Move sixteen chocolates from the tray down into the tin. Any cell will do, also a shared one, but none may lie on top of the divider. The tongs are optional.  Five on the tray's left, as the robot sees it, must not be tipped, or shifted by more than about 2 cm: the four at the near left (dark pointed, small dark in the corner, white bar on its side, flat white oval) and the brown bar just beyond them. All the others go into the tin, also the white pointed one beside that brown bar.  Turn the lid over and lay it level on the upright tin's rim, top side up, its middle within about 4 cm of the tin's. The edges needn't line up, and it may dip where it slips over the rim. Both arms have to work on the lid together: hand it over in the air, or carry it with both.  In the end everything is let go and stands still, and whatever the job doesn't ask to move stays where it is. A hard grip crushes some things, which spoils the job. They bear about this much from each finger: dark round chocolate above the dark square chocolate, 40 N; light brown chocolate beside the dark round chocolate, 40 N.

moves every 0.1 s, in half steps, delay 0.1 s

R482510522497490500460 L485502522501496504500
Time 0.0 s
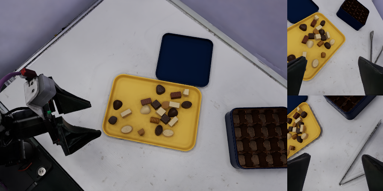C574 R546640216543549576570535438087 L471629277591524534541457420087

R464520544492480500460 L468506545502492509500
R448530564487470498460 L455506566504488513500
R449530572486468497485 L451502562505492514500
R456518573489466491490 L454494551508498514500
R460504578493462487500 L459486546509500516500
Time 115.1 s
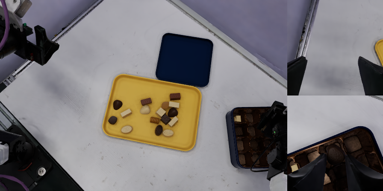C574 R596678285529564571593500463031 L431636334545552573586499448087

hold
hold
hold
R499498501500502500514
R499498501500502500506
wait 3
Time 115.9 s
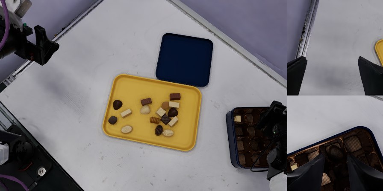C574 R596678285529564571593500463037 L431636334545552573586499448087

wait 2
R503468500506502497500
R503438503510500493500
R503410503515500489500
R504380504519500488500
R493358507519500488500
R483344511517500489500
R455362517512498492500
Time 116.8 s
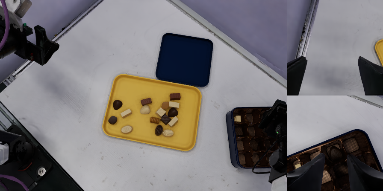C574 R596671285530561573593499463037 L431636334545552573586499448087

R431386523506494495500
R410414526500490500510
R403434524496488501510
R406442522494488503508
R410444518494486503500
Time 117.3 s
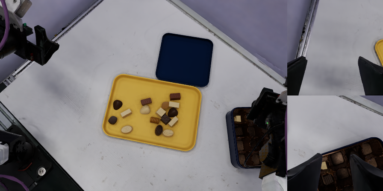C574 R583662291525561575595499469046 L431636334545552573586499448087

R412444516494486503500
R411444519493484501500
R409454519493482501500
R409466519490482501500
R409490516486480502500
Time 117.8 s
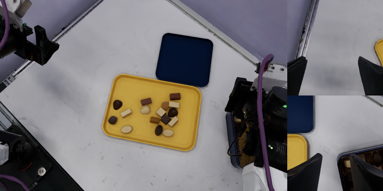C574 R566657296516564575598499480046 L431636334545552573586499448087

R410508515483480502500
R413526515480480502500
R413538512480478502500
R413540512480478502500
R415536514482478501500
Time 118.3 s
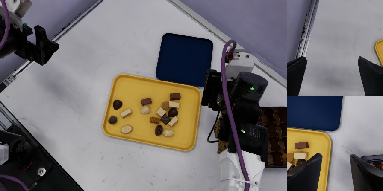C574 R549660301506570571600500492046 L431636334545552573586499448087

R416532515486478499500
R416532515487480498500
R420534511490482498500
R427530513493484498500
R452518507496488498500
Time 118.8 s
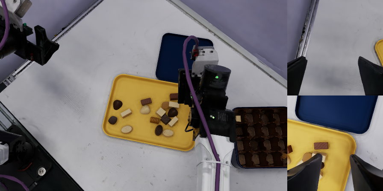C574 R533668305497575566600501504046 L431636334545552573586499448087

R464516508499490499500
R473518509500494497500
R480516508
R478526509496494498500
R480532505493496498500
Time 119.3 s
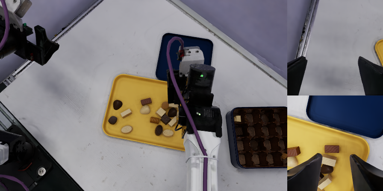C574 R527671306494576565600501508046 L431636334545552573586499448087

R487528504493498498500
R490520501494498497500
R491504502
R493498504
R493502504
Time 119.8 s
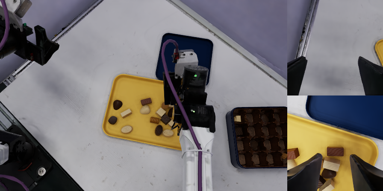C574 R525678306494578562600501509046 L431636334545552573586499448087

R493508504
R494512503
R496516501
R494516500
R494512500
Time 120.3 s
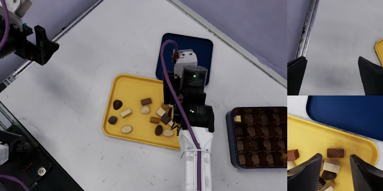C574 R525678307494578563600501509046 L431636334545552573586499448087

R494508500
R494508500
R496506498
R496508498
R494508497
R494508497
R494508497
R494508497
R494508497
R496506498
R497506497
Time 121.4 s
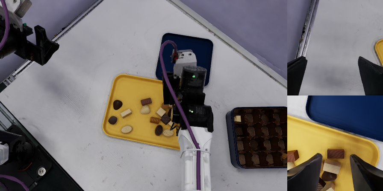C574 R524679307494577563600500509046 L431636334545552573586499448087

R499506499
R500506497
R500506497
R500504497
R500504497
R500504497
R500504497
R500504497
R500504497
R499504499
R499504499
R499504499
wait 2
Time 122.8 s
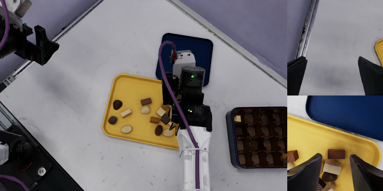C574 R524680307494578563600500509046 L431636334545552573586499448087

hold
R500502497
R500508497
R500512497
R500516497499498501500
R501512501
R501514504
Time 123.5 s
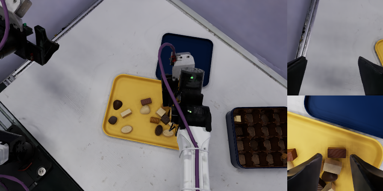C574 R524682306494579561600500509046 L431636334545552573586499448087

R501516504
R501520504
R501518504
R501516504
R500512506
